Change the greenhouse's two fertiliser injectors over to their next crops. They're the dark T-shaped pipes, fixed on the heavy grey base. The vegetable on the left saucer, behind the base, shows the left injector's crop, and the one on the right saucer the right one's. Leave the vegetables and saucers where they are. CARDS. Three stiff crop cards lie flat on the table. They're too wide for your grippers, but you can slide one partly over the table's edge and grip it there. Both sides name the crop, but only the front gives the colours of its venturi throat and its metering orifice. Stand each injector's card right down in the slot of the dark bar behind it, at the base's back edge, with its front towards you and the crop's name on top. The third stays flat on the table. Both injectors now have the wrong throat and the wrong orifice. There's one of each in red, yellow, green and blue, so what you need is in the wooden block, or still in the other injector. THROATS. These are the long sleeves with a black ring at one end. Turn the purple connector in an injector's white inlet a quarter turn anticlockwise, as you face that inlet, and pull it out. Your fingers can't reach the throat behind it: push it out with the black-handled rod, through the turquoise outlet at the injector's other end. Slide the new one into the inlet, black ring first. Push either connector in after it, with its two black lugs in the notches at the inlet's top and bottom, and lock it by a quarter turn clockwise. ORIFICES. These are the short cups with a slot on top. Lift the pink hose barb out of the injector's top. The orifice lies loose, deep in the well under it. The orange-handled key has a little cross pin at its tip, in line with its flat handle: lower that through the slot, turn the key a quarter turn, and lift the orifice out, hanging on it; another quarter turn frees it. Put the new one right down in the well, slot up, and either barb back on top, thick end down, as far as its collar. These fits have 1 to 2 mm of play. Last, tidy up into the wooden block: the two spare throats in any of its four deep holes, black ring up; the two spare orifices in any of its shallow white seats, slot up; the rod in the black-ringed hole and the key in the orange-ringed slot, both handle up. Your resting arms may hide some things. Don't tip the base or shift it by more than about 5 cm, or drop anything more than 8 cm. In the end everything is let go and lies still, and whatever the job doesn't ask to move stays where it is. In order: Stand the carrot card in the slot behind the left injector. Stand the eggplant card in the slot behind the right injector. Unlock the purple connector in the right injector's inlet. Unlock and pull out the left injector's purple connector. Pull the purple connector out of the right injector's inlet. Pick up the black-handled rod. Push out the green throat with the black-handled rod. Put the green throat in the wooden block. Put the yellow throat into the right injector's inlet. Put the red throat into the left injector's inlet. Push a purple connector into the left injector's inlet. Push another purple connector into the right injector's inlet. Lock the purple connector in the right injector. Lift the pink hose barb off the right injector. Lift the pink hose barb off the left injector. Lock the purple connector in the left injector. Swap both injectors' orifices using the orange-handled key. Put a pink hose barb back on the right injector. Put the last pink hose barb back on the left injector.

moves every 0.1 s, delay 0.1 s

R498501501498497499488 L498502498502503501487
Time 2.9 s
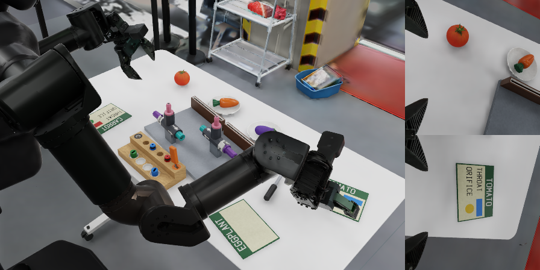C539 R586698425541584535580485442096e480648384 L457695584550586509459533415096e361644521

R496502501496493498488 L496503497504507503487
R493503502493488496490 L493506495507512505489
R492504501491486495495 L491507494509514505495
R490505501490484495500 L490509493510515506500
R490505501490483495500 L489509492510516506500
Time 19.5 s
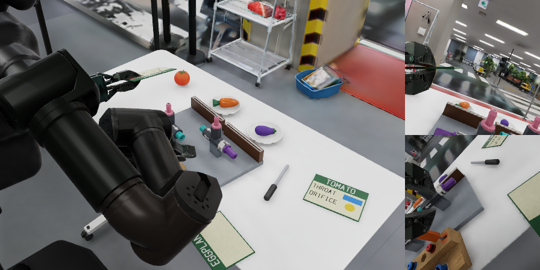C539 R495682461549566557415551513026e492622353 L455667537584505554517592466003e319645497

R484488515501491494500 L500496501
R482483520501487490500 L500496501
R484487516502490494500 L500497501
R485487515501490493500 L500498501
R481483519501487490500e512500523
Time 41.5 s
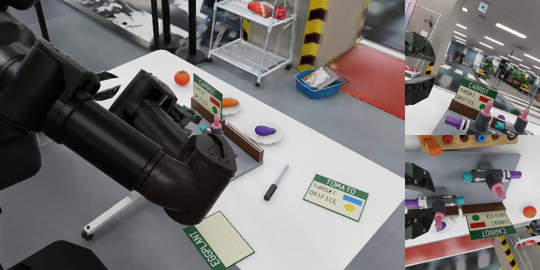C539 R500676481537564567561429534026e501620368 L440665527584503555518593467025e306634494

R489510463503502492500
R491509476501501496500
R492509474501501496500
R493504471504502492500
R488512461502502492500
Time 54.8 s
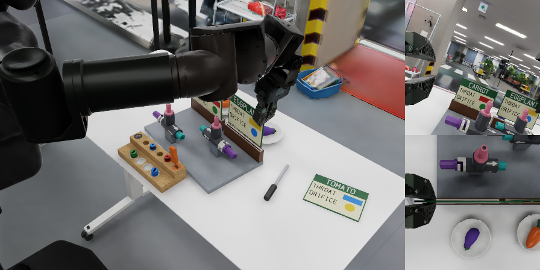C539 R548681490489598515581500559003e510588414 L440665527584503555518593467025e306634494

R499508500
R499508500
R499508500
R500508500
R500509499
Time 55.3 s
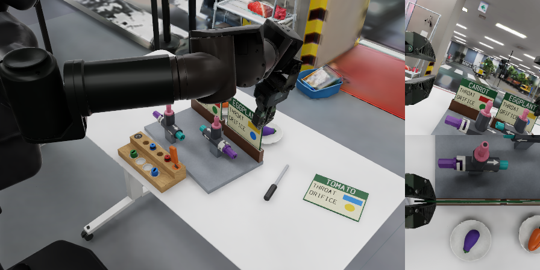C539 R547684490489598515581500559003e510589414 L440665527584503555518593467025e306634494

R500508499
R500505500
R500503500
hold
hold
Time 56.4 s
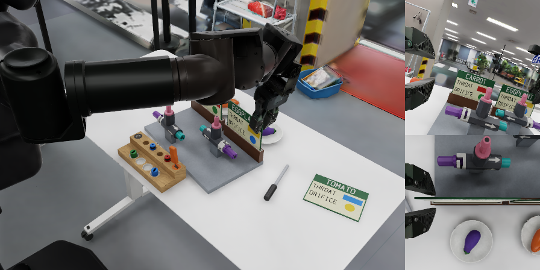C539 R547687490489598515581500559024e509591415 L444673527588505548510595471035e309636497

R501493497 L517524500506507504500
R502485496 L520528499507509505500
R503481497 L519526500507508505500
R503476496 L519525500507508505500
R503471495 L520528499507509505500
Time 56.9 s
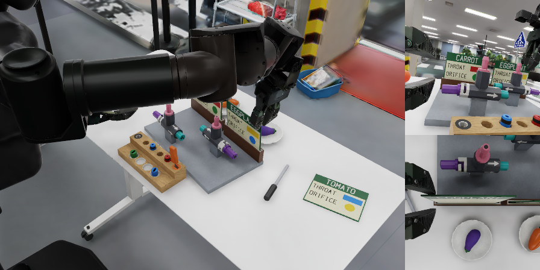C539 R547681489489598514581501559026e510588413 L453687526593508535498598483035e317641502

R505473496 L517522501505507504500
R491481491504500502510 L513515501504505503500
R477486484508500505510 L511513499504504503500
R480488483507501505508 L509511499502503502500
R484504486507501505500 L505505499
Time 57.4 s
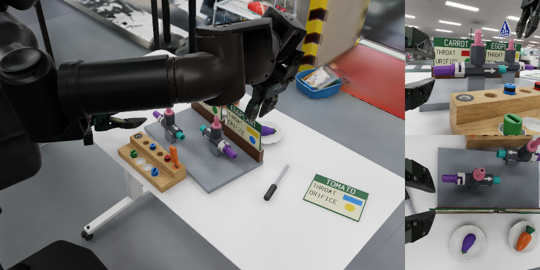C539 R542672485485597520581501559034e513583401 L460697526596512526489599492035e323644505

R481520490509500506500 L502501499
R480530485508500508500 L501500498
R484529487507501507500 L501499499
R488526491506501505500
R490522493505500504500
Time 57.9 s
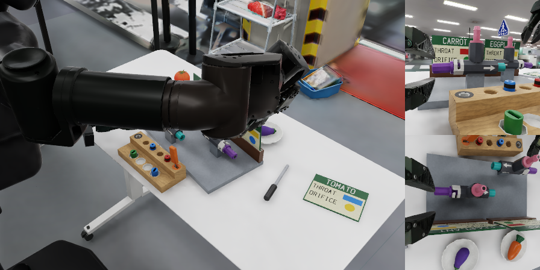C539 R533683479475590535581500559036e513589387 L461697526596513525489599492035e324644506

R492518495503500504500
R495514496502501503500
R498507498
R498506498502500501500
R497506499502500502500
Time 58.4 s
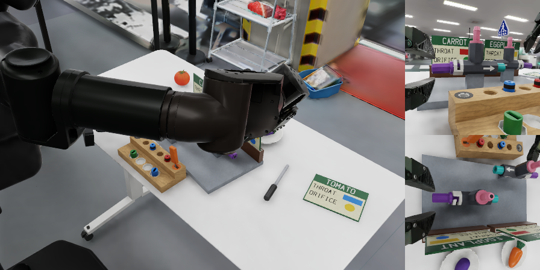C539 R531689478471587539581500559036e513593384 L461697526596512525489599492035e325644506

R498509497501501502500
R498507498
R498506498502500501500
R497506499
R499506498501501501500
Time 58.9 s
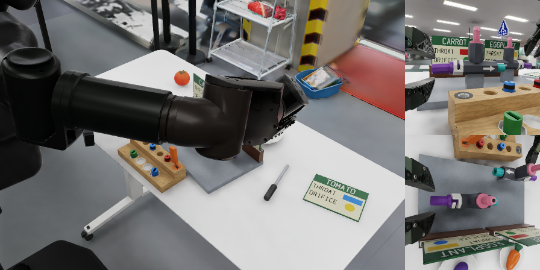C539 R529692477469586542581500559036e513595383 L461697526596512525489599492035e325644506

R500503499
hold
hold
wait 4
R498505503500499501500 L506501501
R496510506 L512501502501501500500
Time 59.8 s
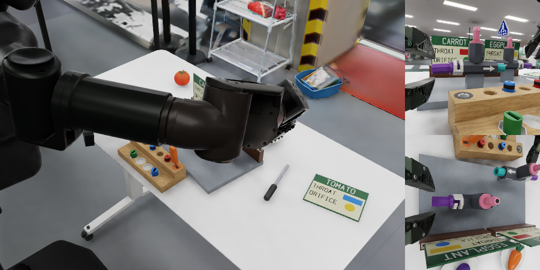C539 R529693477469585543581500559036e512596383 L461697526596512525489599492035e325644506

R495508504 L509501502
R496506504 L507501503
R497507504 L507502502
R496508504 L508502503
R497506503 L506502502
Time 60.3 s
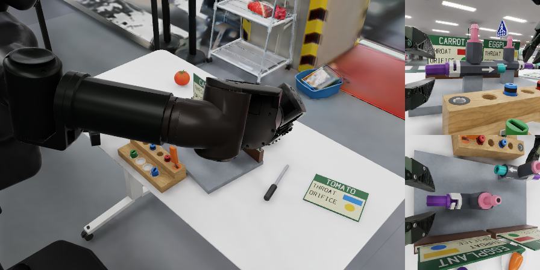C539 R527698479468585542581501559036e512598386 L466697527596512524490599492035e329646506

R497505503 L506502502
R497506503 L506502502
R497507504 L506502503
R498505503 L504502502
R498502501 L502501501
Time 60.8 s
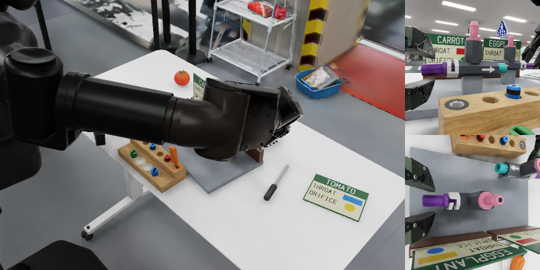C539 R527700480468585542581501559036e512599388 L469698528596512524490599492035e331648506

hold
R500500500500500500464 L499501500500500500464
R499500500500500500464 L499501501500500500464
R499500500500500500475 L499502501500499500475
R500500501500500500482 L500502501500499500481
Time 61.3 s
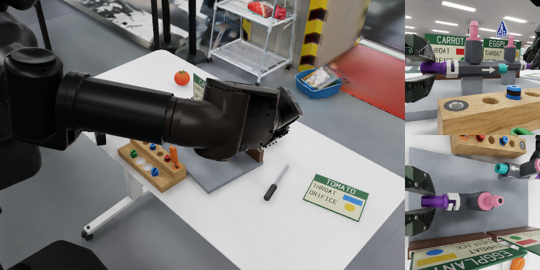C539 R526700480468585542581501559020e512600388 L469698528596512524490599492020e331648506

R500500501500500500482 L500501501500500500481
R500500501500500500482 L499501500500500500481
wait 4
R500500501503500497490 L499501500498500504490
R501500501505500494490 L500501500496500507490
R501500501508500490490 L500501500493500510490
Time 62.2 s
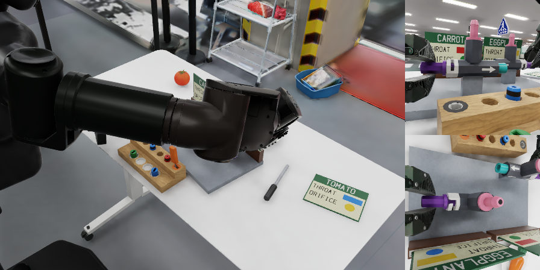C539 R526700480470585544581498559020e512599386 L469698528596515525487599490020e331647506

R501500501510500486490 L499501500490500513490
R501500501511500485490 L499500500489500514490
R501500501511500485490 L500500500490500514490
R501500501511500485490 L500500500490500515490
R501500501511500485490 L500500500489500515490
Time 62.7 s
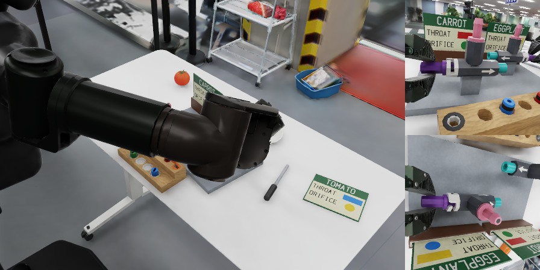C539 R527700481490580559576468556020e510599375 L469699527589542520464589473020e330644511

R501500501511500484490 L499501500489500514490
R501500501511500484490 L499501500489500514490
R501500501511500485490 L500501500489500515490
R501500501510500486490 L500500500489500515490
R501500501508500490490 L500500500489500515490
